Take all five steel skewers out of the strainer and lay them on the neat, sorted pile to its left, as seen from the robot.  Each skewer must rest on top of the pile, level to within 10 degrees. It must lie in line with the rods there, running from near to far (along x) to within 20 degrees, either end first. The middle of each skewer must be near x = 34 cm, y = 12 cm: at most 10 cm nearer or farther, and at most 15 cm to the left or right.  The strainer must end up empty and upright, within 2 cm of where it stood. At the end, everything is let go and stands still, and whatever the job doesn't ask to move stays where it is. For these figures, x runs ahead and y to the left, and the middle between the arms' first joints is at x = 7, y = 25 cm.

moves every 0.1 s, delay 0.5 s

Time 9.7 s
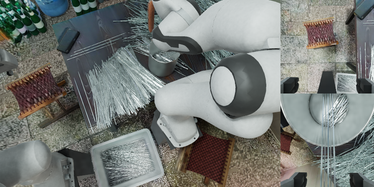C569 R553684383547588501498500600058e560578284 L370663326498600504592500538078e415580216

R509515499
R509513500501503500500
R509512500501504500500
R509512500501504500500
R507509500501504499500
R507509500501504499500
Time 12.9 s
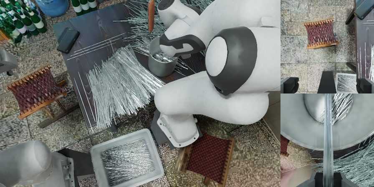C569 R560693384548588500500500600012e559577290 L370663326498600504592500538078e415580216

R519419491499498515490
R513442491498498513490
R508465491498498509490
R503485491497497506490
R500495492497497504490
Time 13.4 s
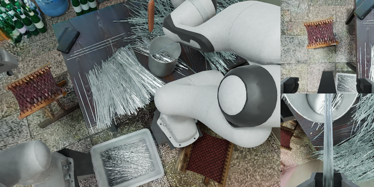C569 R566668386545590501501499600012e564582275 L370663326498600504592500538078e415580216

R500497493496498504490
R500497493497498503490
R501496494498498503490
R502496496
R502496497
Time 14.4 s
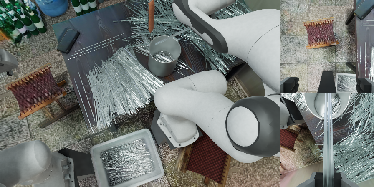C569 R570654384534594500499500600012e568589266 L370663326498600504592500538078e415580216

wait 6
R485501496500505502490
R471501490500509505490
R459500486500513506490
R452501483501515507490
R450502482502516507490
R450503480502516507490
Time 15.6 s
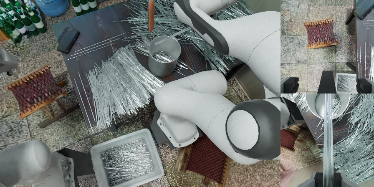C569 R569654383533594501499500600012e568589265 L370663326498600504592500538078e415580216

R465502484502512505490
R466503483503512505490
R464505482504513505490
R457507480504515507490
R467505484504512504490
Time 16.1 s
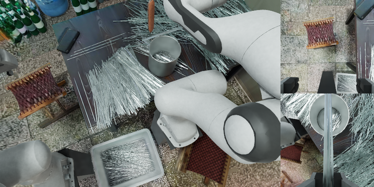C569 R555654379524597495514501599012e567589265 L370663326498600504592500538078e415580216

R466507484504512505490
R464509483505513505490
R457512481506514507490
R467510486506511505490
R467513486506511505490
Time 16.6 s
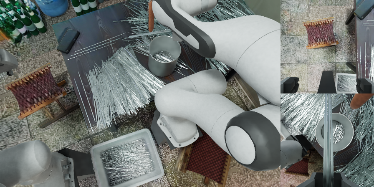C569 R540656373515599493529502596012e568591263 L370663326498600504592500538078e415580216

R465514485507512506490
R459517483507514507490
R468513486506511505490
R468515485507511504490
R466517485507512505490
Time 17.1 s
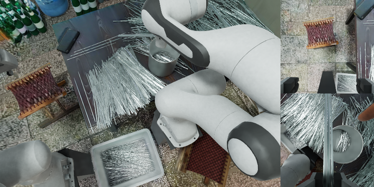C569 R528659367508599493541503591012e570593261 L370663326498600504592500538078e415580216

R460520482507513506490
R470516486506510504490
R470518486507510504490
R469519485507511505490
R463523483507513506490
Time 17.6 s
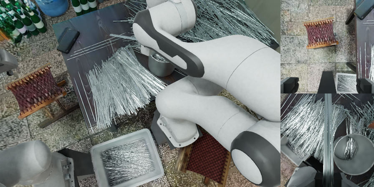C569 R516664362502600496552502585012e572595259 L370663326498600504592500538078e415580216

R472518486506510505490
R473521486506510504490
R471524486506511505490
R468529486508513505490e398562415
R481524496509510502490e409562424
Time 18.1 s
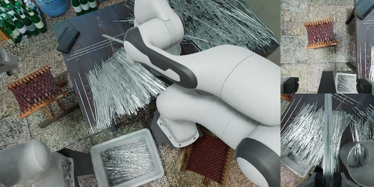C569 R505670357497600500560502580012e573596259 L370663326498600504592500538078e415580216

R484529497510510502490e417577428
R485532496510510501490
R483532493510510502490
R489520496509507501490
R490521495508507501490e496551477
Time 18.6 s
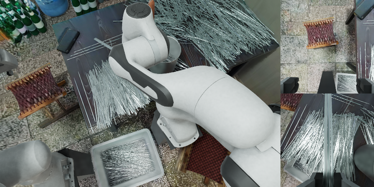C569 R491678349490599503570505572012e561602250 L370663326498600504592500538078e415580216

R489525494508509502490e504534486
R486533491507511502490
R491525495506509501490
R491527495507508501490
R489530494507508502490
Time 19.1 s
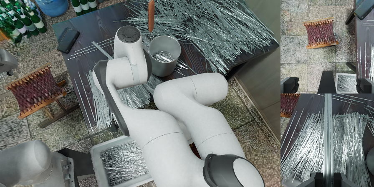C569 R484690346488599510576502565012e541620234 L370663326498600504592500538078e415580216

R486538492507509503490
R490529493505507502490e500495502
R491531492504507501490e495493503
R492535493504508502490
R491543492504509502490
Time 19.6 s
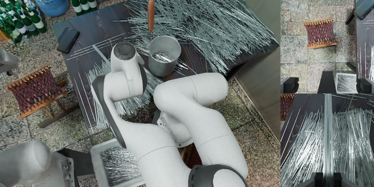C569 R479702343487598516581501558012e541628231 L370663326498600504592500538078e415580216

R494533495504507501490
R495532497504507501490
R495529499503506501490e479500502
R496529499503506502490e478500502
R497527499503506501490
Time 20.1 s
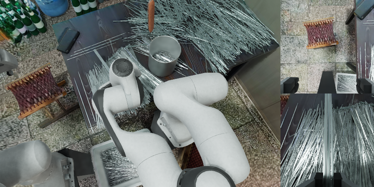C569 R476715339486597521585501553012e540630230 L370663326498600504592500538078e415580216

R497520500503505501490
R497516501503504501490
R498513501503504501490
R498512502503504501490e488499502
R499511502503504501490e488499502
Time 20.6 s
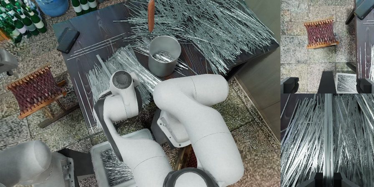C569 R475727337486596524587500549012e535632230 L370663326498600504592500538078e415580216

R499510502503504501490
R499510502502503501490
R499510502502503501490
R499507502503503501490
R498504503503502501490
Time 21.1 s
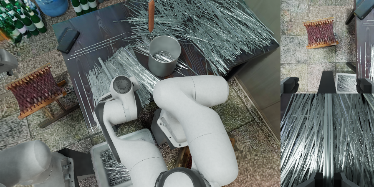C569 R475732336487596524588500548012e532634230 L370663326498600504592500538078e415580216

R498502504503502501490e492496503
R498501504503502501490e492495503
R499500504503502501490
R499500503
hold
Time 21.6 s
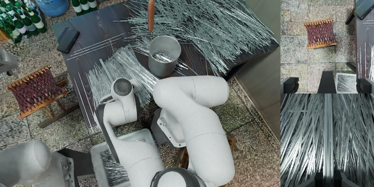C569 R475735335487596525589500546012e530634230 L370663326498600504592500538078e415580216

hold
hold
hold
R500500500500500500519
R500500500500500499519
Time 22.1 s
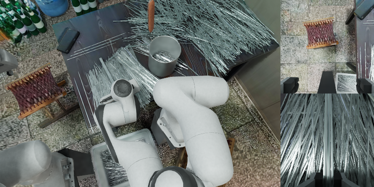C569 R475735336486595527589500545012e529634231 L370663326498600504592500538078e415580216

R500500500500500499519
hold
hold
hold
hold
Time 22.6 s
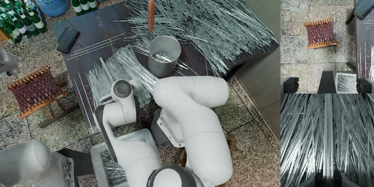C569 R475735336486595527589500545021e528633231 L370663326498600504592500538078e415580216

hold
R501477501500500499524
R500453501500500500524
R500432499499500501538
R505422495498500502522
R511445491497500501514
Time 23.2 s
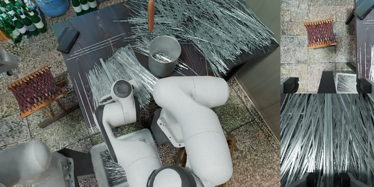C569 R475735336486595527589500545030e529631231 L370663326498600504592500538078e415580216

R514471490496500501500e539464514
R514492492497501500500e522479509
R510499496
R507499497
R505498498
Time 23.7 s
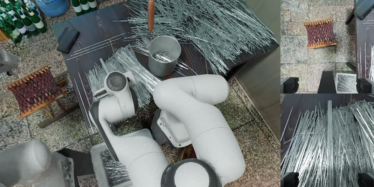C569 R471714338486594530589499545080e535623233 L370663326498600504592500538078e415580216

R504498498
R503499497
R502499498
hold
hold
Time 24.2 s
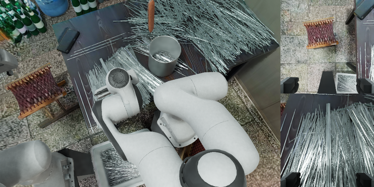C569 R474712337487595528589499545075e542616236 L370663326498600504592500538078e415580216

hold
hold
hold
hold
hold
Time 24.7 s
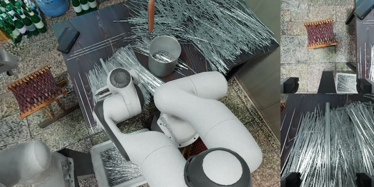C569 R475712336486595527589500545075e544615236 L370663326498600504592500538078e415580216

hold
hold
hold
hold
hold
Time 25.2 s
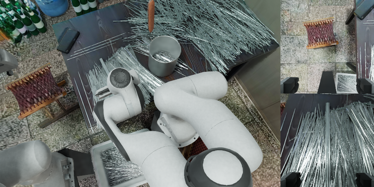C569 R475712336486595527589500545075e544615236 L370663326498600504592500538078e415580216

hold
hold
hold
hold
hold
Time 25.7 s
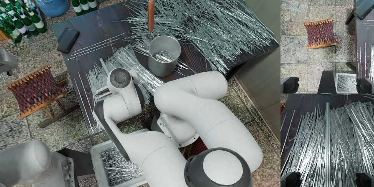C569 R475712336486595527589500545075e544615236 L370663326498600504592500538078e415580216

done
